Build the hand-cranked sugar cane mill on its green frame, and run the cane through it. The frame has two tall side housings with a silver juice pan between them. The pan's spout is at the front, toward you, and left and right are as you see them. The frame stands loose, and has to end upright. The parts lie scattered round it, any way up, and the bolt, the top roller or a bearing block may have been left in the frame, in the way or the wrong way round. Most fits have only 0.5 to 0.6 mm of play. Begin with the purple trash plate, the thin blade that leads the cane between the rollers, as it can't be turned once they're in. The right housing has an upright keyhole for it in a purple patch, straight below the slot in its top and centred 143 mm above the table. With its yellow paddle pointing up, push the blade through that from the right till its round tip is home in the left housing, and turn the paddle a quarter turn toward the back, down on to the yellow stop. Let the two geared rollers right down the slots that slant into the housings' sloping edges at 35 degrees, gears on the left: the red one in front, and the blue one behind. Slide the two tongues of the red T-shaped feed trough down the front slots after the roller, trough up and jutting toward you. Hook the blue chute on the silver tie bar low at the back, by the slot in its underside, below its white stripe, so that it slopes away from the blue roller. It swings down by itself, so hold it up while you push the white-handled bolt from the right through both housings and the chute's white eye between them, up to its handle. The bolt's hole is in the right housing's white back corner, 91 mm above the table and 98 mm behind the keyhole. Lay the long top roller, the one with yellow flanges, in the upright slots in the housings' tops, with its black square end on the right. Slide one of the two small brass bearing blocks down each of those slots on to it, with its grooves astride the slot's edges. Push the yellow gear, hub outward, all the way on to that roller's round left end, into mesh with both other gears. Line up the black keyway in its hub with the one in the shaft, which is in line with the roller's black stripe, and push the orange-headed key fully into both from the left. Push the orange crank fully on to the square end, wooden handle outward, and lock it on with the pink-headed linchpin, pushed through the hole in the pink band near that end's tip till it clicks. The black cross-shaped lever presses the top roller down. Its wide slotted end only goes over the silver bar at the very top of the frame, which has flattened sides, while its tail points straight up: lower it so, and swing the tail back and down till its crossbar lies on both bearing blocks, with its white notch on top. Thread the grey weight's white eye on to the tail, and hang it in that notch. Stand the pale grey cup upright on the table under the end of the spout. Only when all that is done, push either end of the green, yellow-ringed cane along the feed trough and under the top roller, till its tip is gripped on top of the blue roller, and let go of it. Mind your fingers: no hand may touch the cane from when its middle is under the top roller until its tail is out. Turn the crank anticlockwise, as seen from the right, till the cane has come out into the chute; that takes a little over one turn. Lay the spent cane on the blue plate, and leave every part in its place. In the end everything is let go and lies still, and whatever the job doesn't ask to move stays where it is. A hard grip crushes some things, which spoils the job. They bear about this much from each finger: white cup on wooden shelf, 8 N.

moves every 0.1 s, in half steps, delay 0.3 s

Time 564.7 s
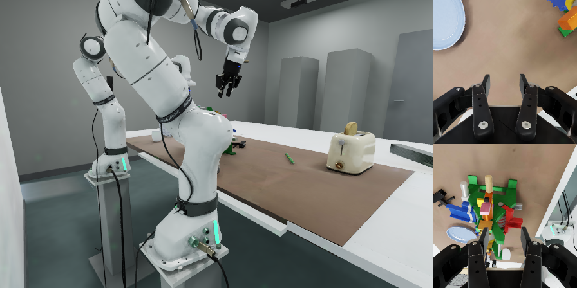C513 R509504511476590537426507433048e452454392 L451535606502600502491502400047e344447553

R515466429492490488500 L592534503494502499500
R517468423489488488500 L597534504494502499500
R522462412488486486500 L609536503496504498500
R520472430489490488500 L588530500
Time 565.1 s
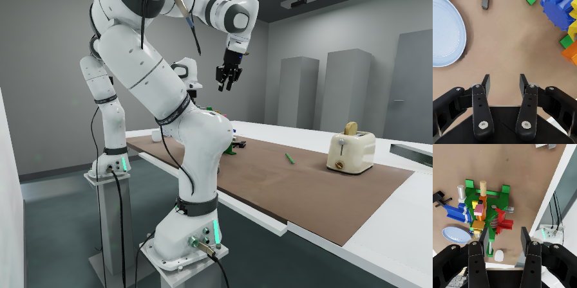C513 R509498501477591533429508430048e449456388 L462539607502600502488502401047e353446558

R526472429489488488500 L593536501496504501500
R530476424487484485500 L597538504496504501500
R536474412486480483500 L607540504496506498500
R532480430488486486500 L588534505
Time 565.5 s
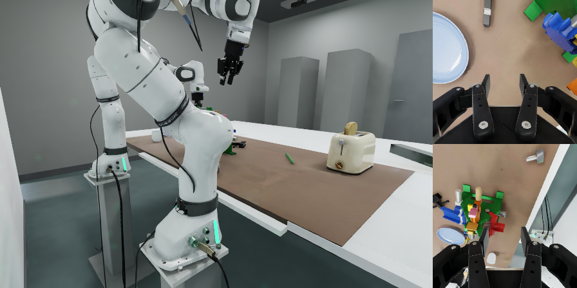C513 R510492492478593530433508426048e448457386 L471542607503600502485502401047e362446562

R542490437487484485500 L591538505497504499500
R553502439486480483500 L595540508497506499500
R562510435482476481500 L605540508497508499500
R551510450485482486500 L588534508497506499500
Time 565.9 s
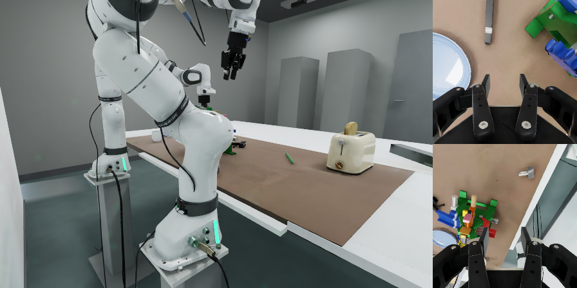C513 R514488482481595524441508420048e448457384 L483546607504600501482501402047e373448566

R558524468484482487500 L592540510497508499500
R567540481484480487500 L596542512500508500500
R581554488481476486500 L606544512500510500500
R570548496485482489500 L586538512500508500500
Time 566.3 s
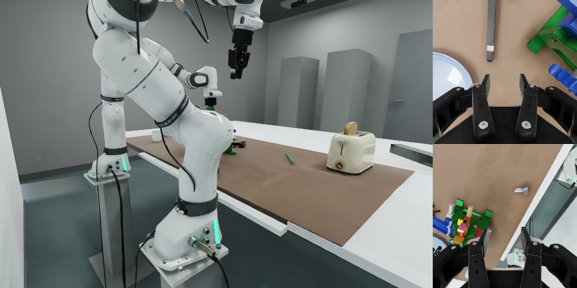C513 R520488474487597518449509414048e449457384 L494550607504600500480501402047e382450570

R571560507486484490500 L588542515500510500500
R572568516487484487500 L590544518501510502500
R575578521485482486500 L598546520503512501500
R575586528485484486500 L587562518503510501500
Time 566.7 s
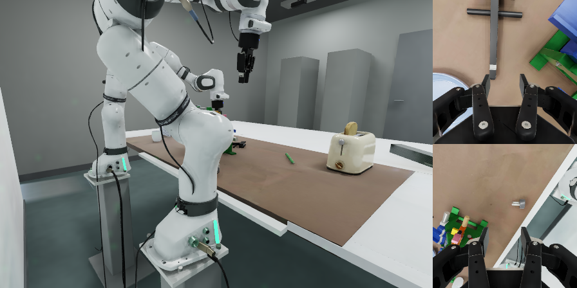C513 R527493473490599512458506410048e452455386 L505554607505600499477500403047e391455573

R571590533487484487500 L572576513501508502500
R567586534488486489500 L555582513501506502500
R553568524489490491500 L542566515
R548560520490490492500 L529542514
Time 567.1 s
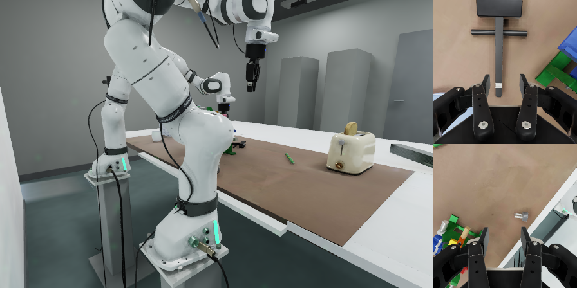C513 R536502476494600508464505407048e457452389 L515559607505600499473500404047e400460576

R543550517490492492500 L522522514
R540546516492492491500 L518512512
R538544513492492491500 L515510511
R534540511492492491500 L512512511
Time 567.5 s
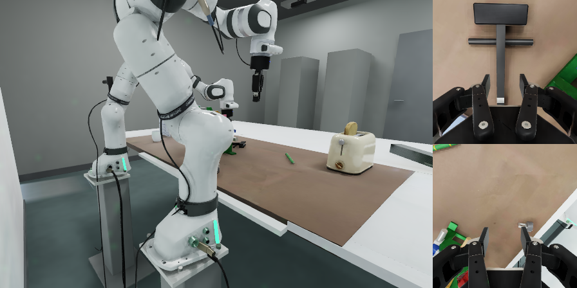C513 R542510481495600505468503405048e462449393 L519567607505600498473499404047e406465578

R532536507492494491500 L511514509
R529534507493494493500 L510512508
R528532505493494493500 L508508504
R528532505493494493500 L503504505
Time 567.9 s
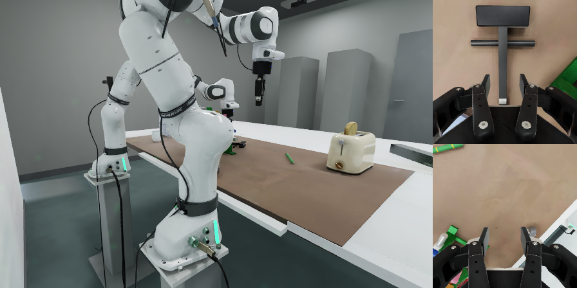C513 R545514484496600504470503405048e465448395 L520567608505600499472500404047e406465578

R528532502493494493500
R526528502493496493500 L497496502
R523524499493496493500 L496496501
R519520496493496493500 L496496498
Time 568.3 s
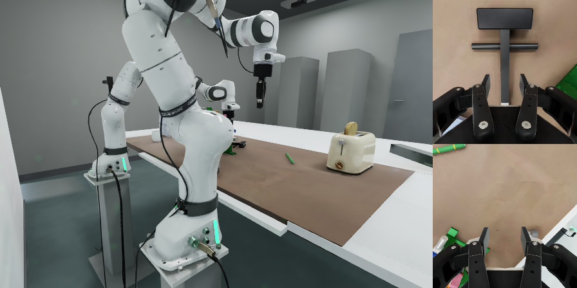C513 R546516485497600503471502404048e466448396 L522569609505600499471501404047e408467579

R518516495493496493500 L496496498
R518516495494496492500 L496498498
R518516495495496493500 L496498498
R515514497497498495500 L496498498
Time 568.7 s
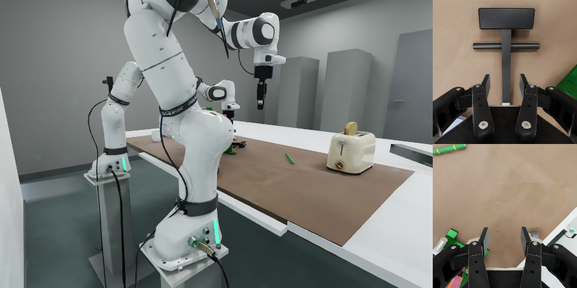C513 R547518486497600503472502404048e467447397 L522569609505600499471500404047e408467580

R511512498 L496498498
R506506498 L496498498
L497498499
L497498499
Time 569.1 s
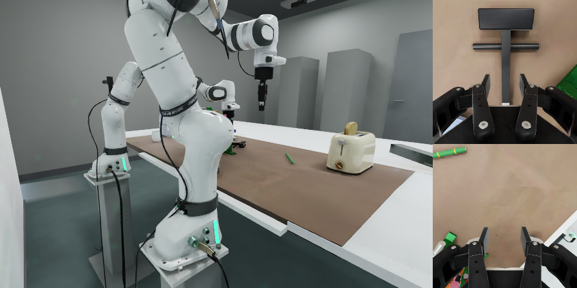C513 R548519486499600501473501404048e468447397 L522569609505600499471500404047e408467580

L497498499
L497498499
L497498499
L496498498
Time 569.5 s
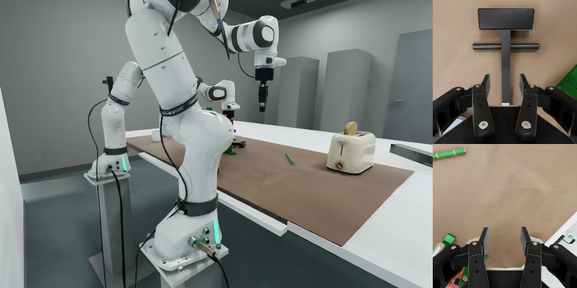C513 R549520486500600500473500404048e468447398 L522569609505600499471500404047e408467580

L494498499
L494500499
L494500499
hold
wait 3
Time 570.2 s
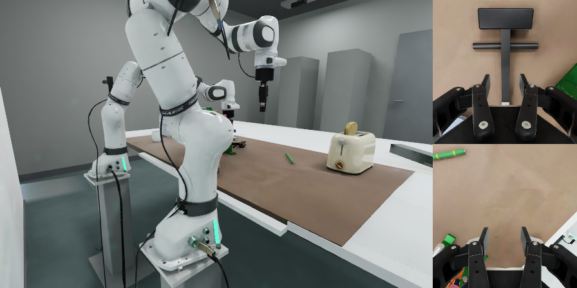C513 R549520485500600500473500404048e468447398 L521569609505600499471500404047e408466579

hold
hold
hold
hold
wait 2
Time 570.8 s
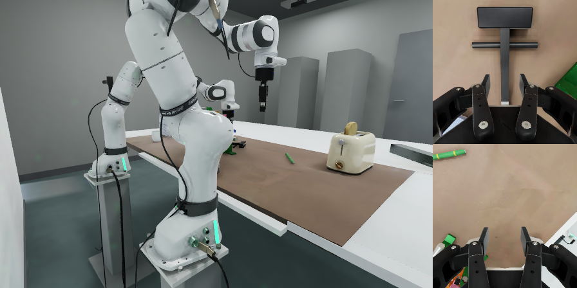C513 R549520485500600501473501404048e468447398 L521569609505600499471500404047e408466579

hold
L503524501
L504544499
L504546499
L510554500
L513554501
L517552503
L517542503
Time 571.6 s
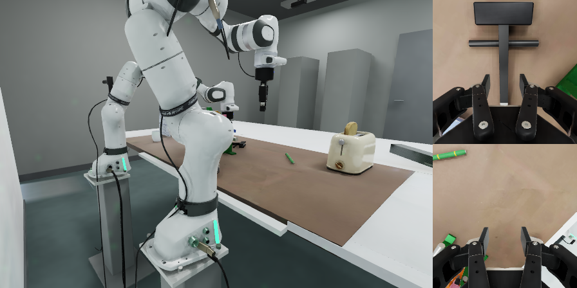C513 R549520485500600501473501404048e468447398 L520572609505600499471500404047e408466579

L517538503
L517532503
L517532503
L517534503
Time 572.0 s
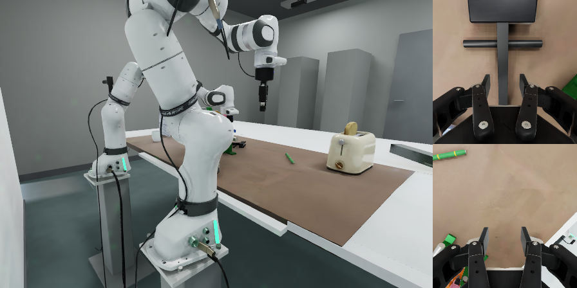C513 R549520485500600501473501404048e468447398 L520577608504600498471500404047e409468580

L516536501
L516534501
L514528503
L514522503
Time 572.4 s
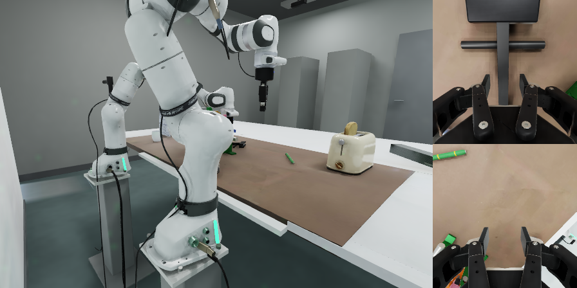C513 R549520485500600501473501404048e468447398 L520580608505600498471500404047e410469580

L514516503
L514514503
L514514503
L514514503
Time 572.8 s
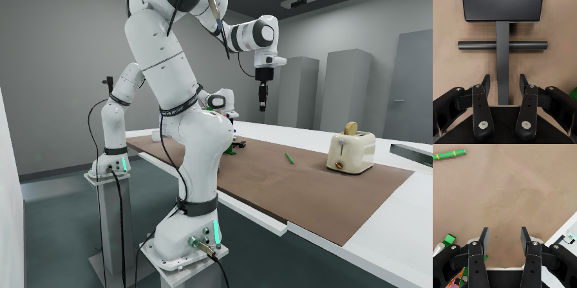C513 R549520485500600500473500404048e468447398 L520582608504600498471500404047e411470581

L513512501
L511506502
L511500502
L507496503
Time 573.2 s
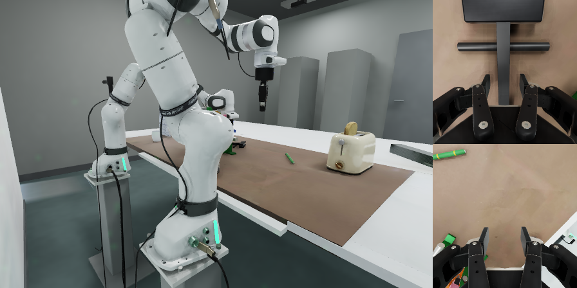C513 R549520485500600501473501404048e468447398 L520583609505600499471500404047e411470581

L503496501
hold
L496498498
L494500499
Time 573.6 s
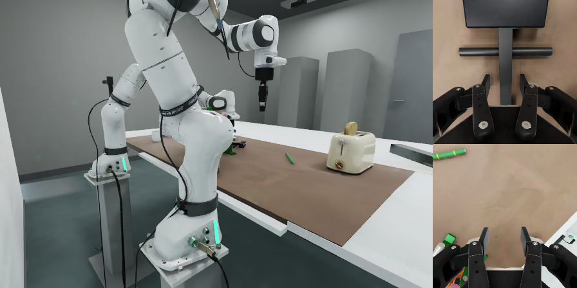C513 R549520485500600501473501404048e468447398 L522584609505600499471501404047e413471581

L494500499
L494500499
L494500499
L496498498
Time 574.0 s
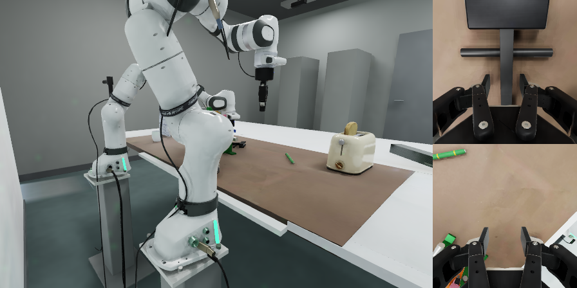C513 R549520485500600501473501404048e468447398 L523584609505600499471501404047e413471581

hold
hold
L499498498500502500460
L500498500500502500460
L499498498500502500460
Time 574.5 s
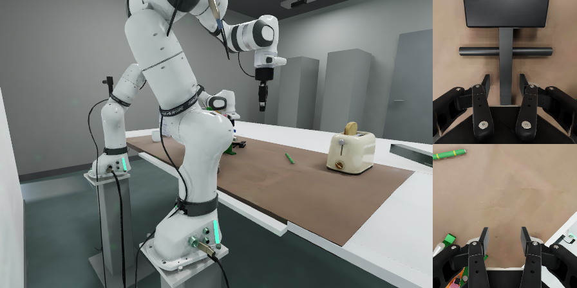C513 R549520485500600501473501404048e468447398 L522584609505600499471500404047e413471581

L499498498500502500471
L498500497498502501483
L498500497498502501483
L498500497498502501483
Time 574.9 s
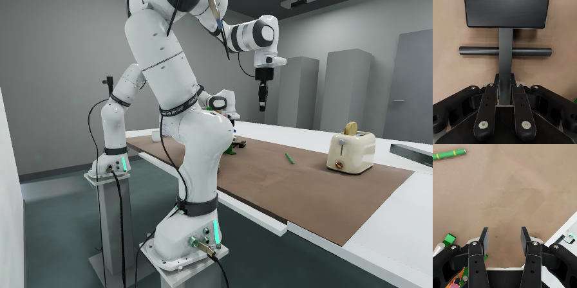C513 R549520485500600501473501404048e468447398 L522584609505600499471501404017e413471581

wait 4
L499484498
L500468500
L500434500
L504402502
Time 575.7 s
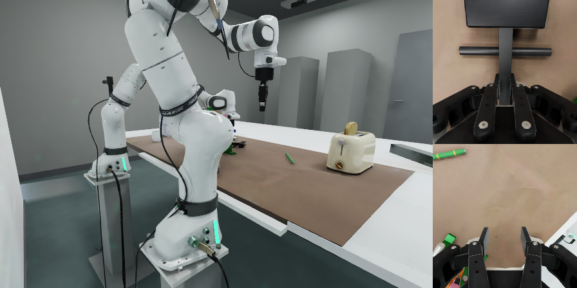C513 R549520485500600501473501404048e468447398 L522584609504600499471500404017e413471581

L505410504
L504432502
L501464502
L503484501
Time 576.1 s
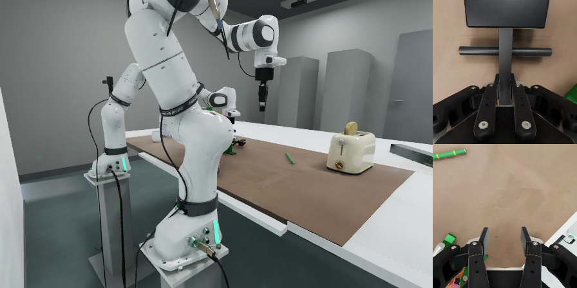C513 R549520485500600501473501404048e468447398 L522578608502600499470500405017e412470580

L503492501
L503492501
L503492501
L503494501
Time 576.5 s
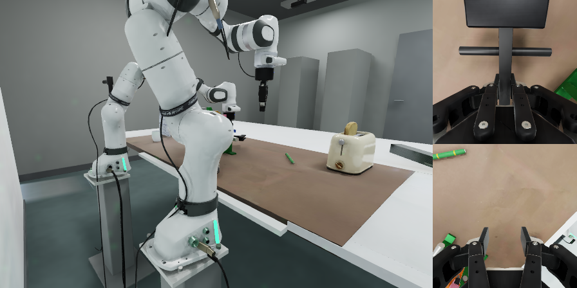C513 R549520485500600501473501404048e468447398 L522572609503600499470500405017e410468580

L503494501
L503494501
L502496499
L499498498
hold
L498502497
L498502497
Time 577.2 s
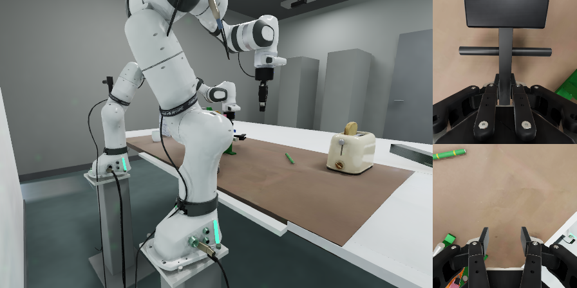C513 R549520485500600501473501404048e468447398 L522571609504600499470501405017e409468580

hold
hold
hold
hold
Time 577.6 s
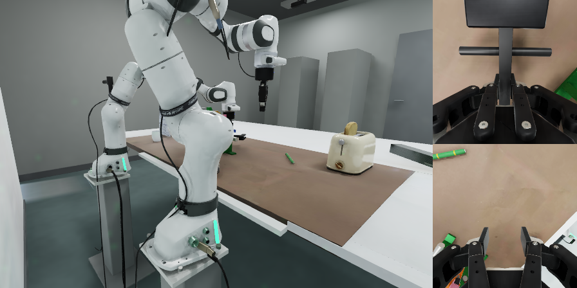C513 R549520485500600501473501404048e468447398 L522571609504600499470500405017e409468580

hold
L507458503513510501490
L513416505525520505490
L516380506538530506490
L517360508546534510490
L515360504550536512490
L512370506551536511490
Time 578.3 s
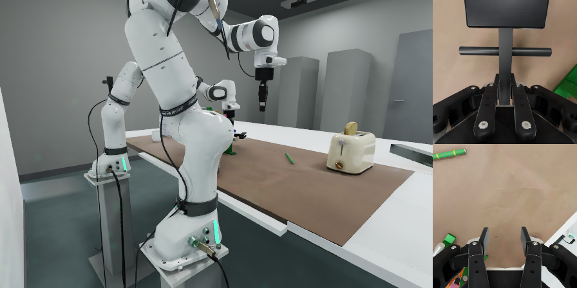C513 R549520485500600501473501404048e468447398 L523568609505600500467502406017e408467579

L507382507551534511490
L502390506551534511490
L497396502552534513490
L494396502552534513490
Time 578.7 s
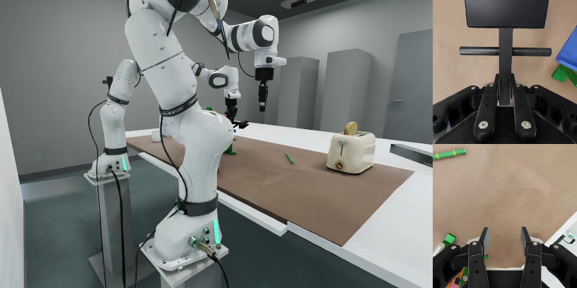C513 R549520485500600501473501404048e468447398 L525546606505598521448521417017e404462573

L491396497553534510490
L488398494553532510490
L482402491552532508490
L477404487552532508490
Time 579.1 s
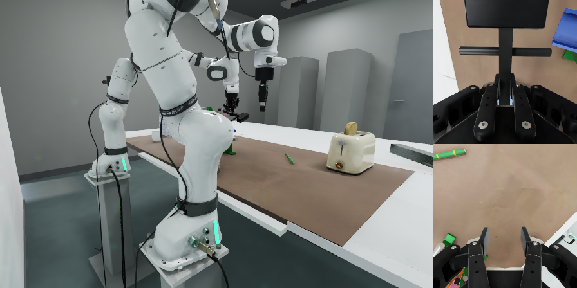C513 R549520485500600501473501404048e468447398 L525531604507591541433535435017e401459568

L471406483553534507490
L468408481553534507490
L466412475553534507490
L464414472553534507490
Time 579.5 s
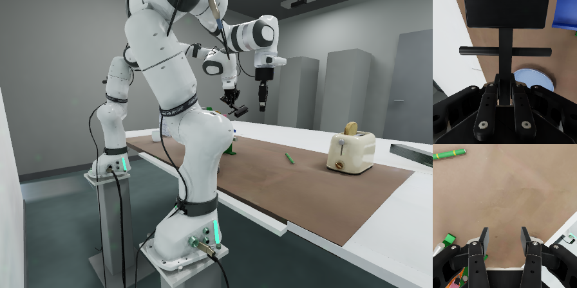C513 R549520485500600501473501404048e468447398 L524518600514581558421544457017e395455563

L463416467552534505490
L462418466552534505490
L461420461551534504490
L460422460551536504490
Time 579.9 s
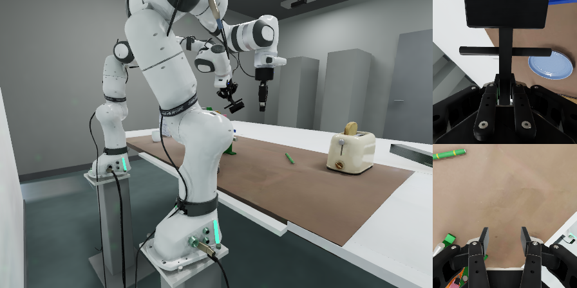C513 R549520485500600501473501404048e468447398 L520508594523567571414547483017e386451560

L458424456550536502490
L458426453550538502490
L457430447552538501490
L454432444550538499490
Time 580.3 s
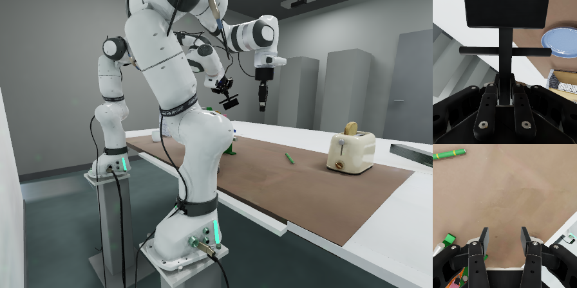C513 R549520485500600501473501404048e468447398 L514499587533552579411544509017e375448558

L451436439549538500490
L449436436549540500490
L446440433549540500490
L442442430548540499490
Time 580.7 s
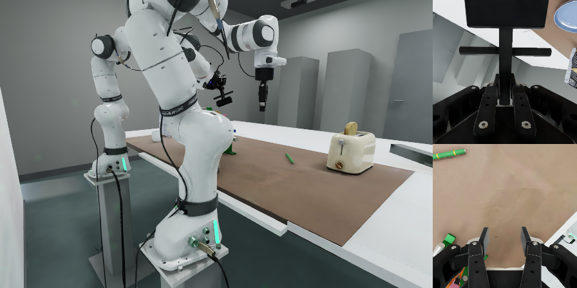C513 R549520485500600501473501404048e468447398 L507493578547536581413536534017e363446557

L458450449537528497490
L457454447534528496490
L456456440534528496490
L464458444531526496490
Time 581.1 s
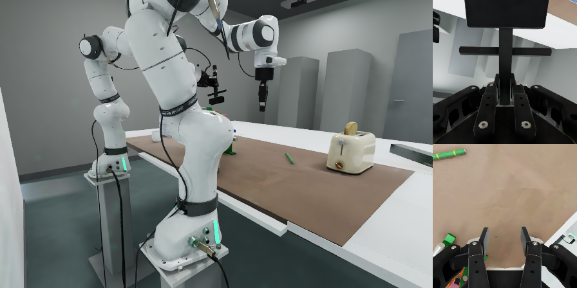C513 R549520485500600501473501404048e468447398 L499489567560522577420523556017e350446556

L460462442530526494490
L463462446529524492490
L466462451527522494490
L471462454524520493490
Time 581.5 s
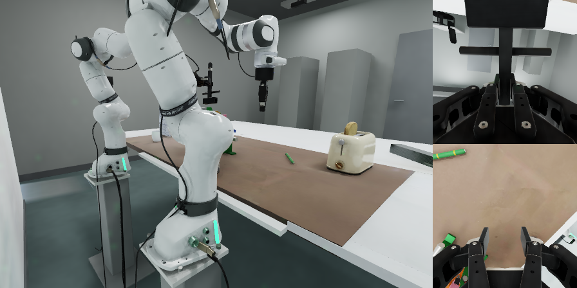C513 R549520485500600501473501404048e468447398 L492489560569514571427513567017e341447556

L481460465519516492490
L491464472513514491490
L497468478510512490490
L501472480509510492490
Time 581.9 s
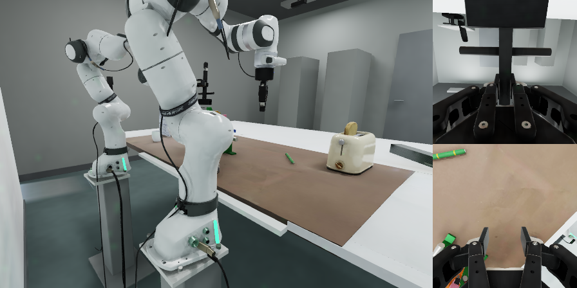C513 R549520485500600501473501404048e468447398 L487490554574508566433504574017e334449557

L501474480508510490490
L502474479508510490490
L501474477506510488490
L502476479506510488490
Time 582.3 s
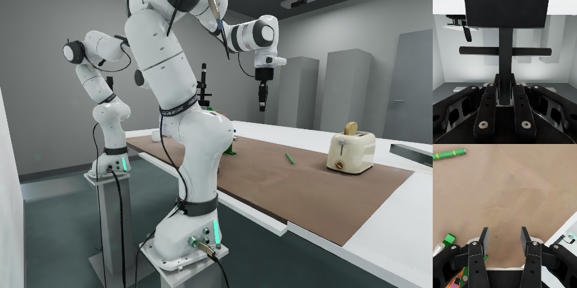C513 R549520485500600501473501404048e468447398 L485491552576507565435501576017e332450557

L502476482504508488490
L503476483502508489490
L503474486499506488490
L504474485499506488490
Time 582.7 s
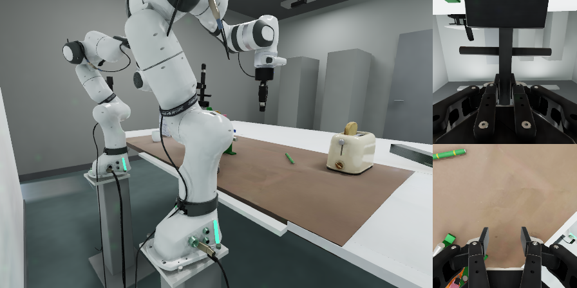C513 R549520485500600501473501404048e468447398 L484492551577505563437498577017e331450557

L504474485499506488490
L504474485499506488490
L504474488499506488490
L504476492499504491490
L502480499501502494490
L502486503
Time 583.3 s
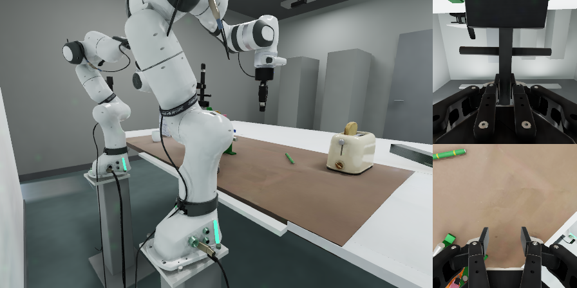C513 R549520485500600501473501404048e468447398 L484492550578504562438498578017e331450557

L502492503
L502498503
hold
hold
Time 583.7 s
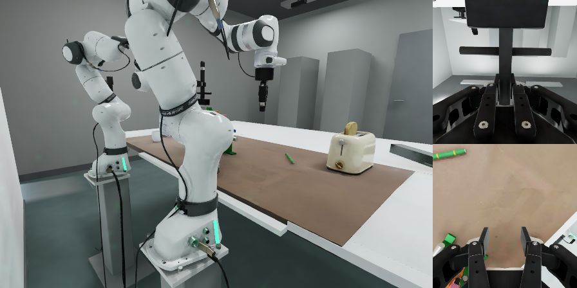C513 R549520485500600501473501404048e468447398 L484489549580501561439501580017e330450558

hold
L502506499
L503510501500498500490
L503516501
L503520501
L503520498
L505516497
L507512495
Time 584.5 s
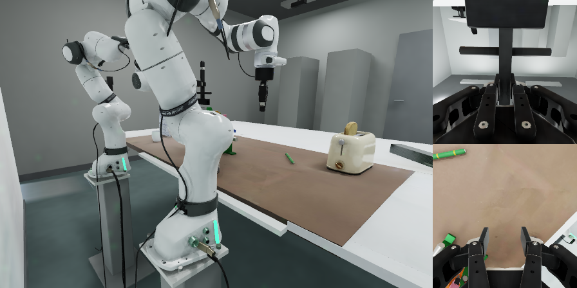C513 R549520485500600501473501404048e468447398 L484489550579501561439501579017e330450558

L507510495
L507510495
L507510495
L507508495
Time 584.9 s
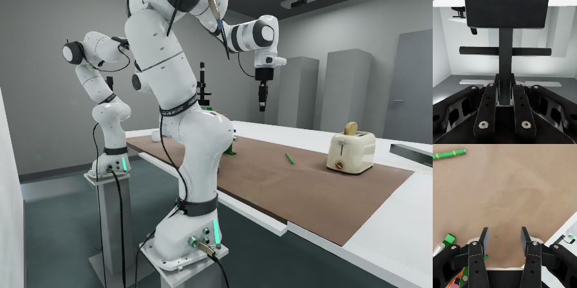C513 R549520485500600501473501404048e468447398 L484490550579501561439501579017e330450558

L505506497
L506502498
L504498499
L503494501
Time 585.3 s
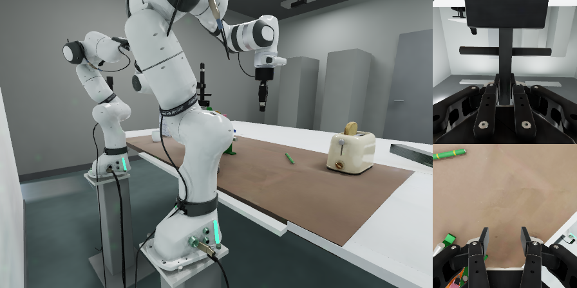C513 R549520485500600501473501404048e468447398 L484491549579501561439501579017e331450558

L503494501
L503494501
hold
hold
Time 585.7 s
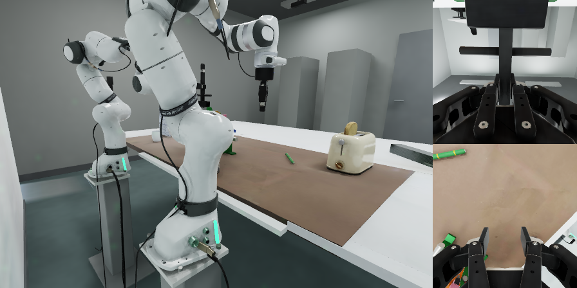C513 R549520485500600501473501404048e468447398 L484492549579501561439501579017e332450558

hold
hold
hold
hold
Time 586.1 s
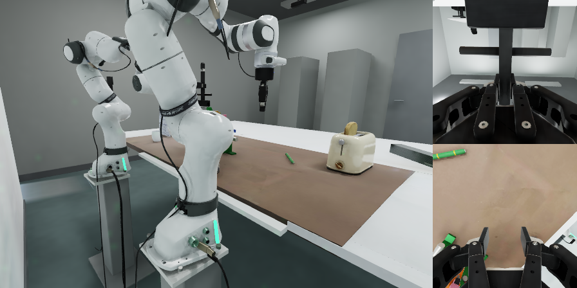C513 R549520485500600501473501404048e468447398 L485491549579500561439501579017e332450558

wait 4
L500506500500502500490
L500512500
L500516500
L500520500
L497522499
L497522499
L496522501
L494524502
